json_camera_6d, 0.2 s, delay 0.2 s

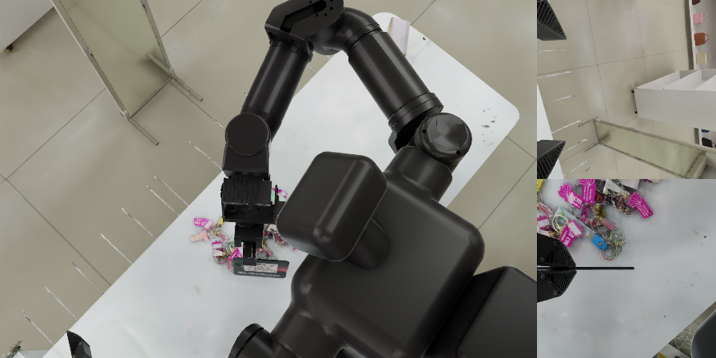R -38 170 1191, -3 59 80, -7 80 -59, 3. L -415 308 1037, -42 -48 77, 84 -52 14, 103. Camera 1316, 0 -28 -96
{"right": {"position": [-0.038, 0.170, 1.191], "rotation": [0.997, 0.070, -0.016, -0.066, 0.801, -0.594], "gripper": 0.003}, "left": {"position": [-0.415, 0.308, 1.037], "rotation": [-0.339, -0.706, -0.622, 0.841, -0.524, 0.137], "gripper": 0.103}}

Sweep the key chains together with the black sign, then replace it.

{"right": {"position": [-0.075, 0.153, 1.194], "rotation": [0.947, 0.300, -0.115, -0.315, 0.790, -0.527], "gripper": 0.000}, "left": {"position": [-0.415, 0.308, 1.037], "rotation": [-0.339, -0.706, -0.622, 0.841, -0.524, 0.137], "gripper": 0.103}}
